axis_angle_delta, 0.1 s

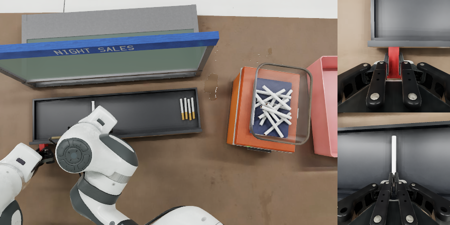R 530 246 38, 27 15 -95, 8 -99 -14, 7. L 449 401 44, 34 3 -94, 8 -100 0, 18. Camera 446 18 877, 15 -2 -99, 0 -100 2

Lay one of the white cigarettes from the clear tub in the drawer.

right gripper: 2.2
left position: 0.0 0.0 0.0; rotation: 0.10 -0.58 -0.81 0.1; gripper: 0.0
